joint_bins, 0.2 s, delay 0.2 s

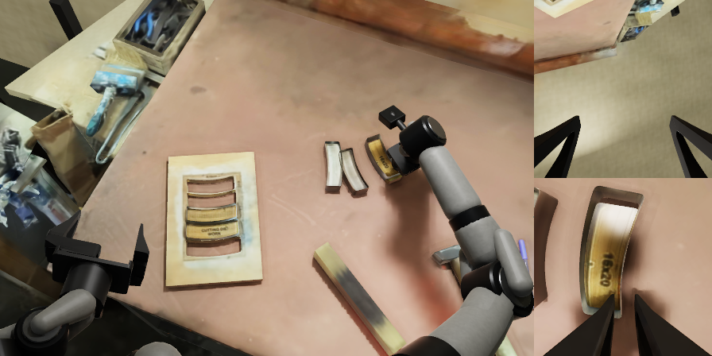R joints -51 41 -35 -86 10 78 -53, 542 -288 36, 18 9 -98, 52 -85 2, 19. L joints 30 69 125 -142 -6 -80 -55, 278 251 326, 93 -2 -36, 12 96 26, 89. Camera 29 18 999, 44 0 -90, 1 -100 1

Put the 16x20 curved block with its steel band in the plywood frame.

124 128 123 132 135 125 132 0 128 128 128 128 128 128 128 252
